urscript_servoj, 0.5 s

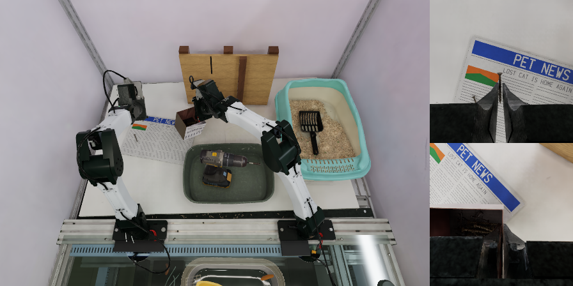R joints 39 133 115 -23 -6 14, 455 104 120, 52 56 -65, 55 -79 -25, 3. L joints 4 107 74 -12 -2 1, 481 352 102, 71 10 -70, 10 -99 -3, 5. Camera -177 -3 949, 51 3 -86, 0 -100 -3
servoj([0.6867, 2.3157, 2.0068, -0.3977, -0.1108, 0.2476]) # right
rq_move(247) # right
servoj([0.0759, 1.8716, 1.2917, -0.2029, -0.0425, 0.0092]) # left
rq_move(241) # left

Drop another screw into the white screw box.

rq_move(255) # right
servoj([-0.0090, 1.6847, 1.3050, -0.3591, 0.2200, 0.3505]) # left
rq_move(255) # left
